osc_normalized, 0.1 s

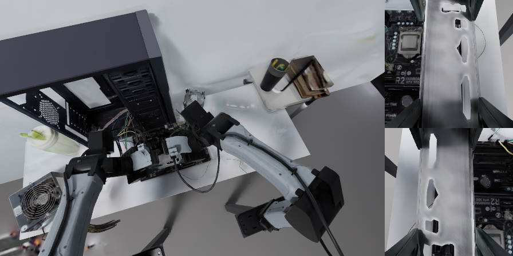R 301 -17 152, 1 58 -81, 100 -1 0, 49. L 302 82 147, -1 -68 -74, -100 1 1, 47. Camera 149 -10 771, 35 -12 -93, -33 -95 0

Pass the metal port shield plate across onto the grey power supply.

[0.000, 0.000, 0.000, 0.000, 0.000, 0.000, 0.25, 0.000, 0.000, 0.000, 0.000, 0.000, 0.000, 0.25]
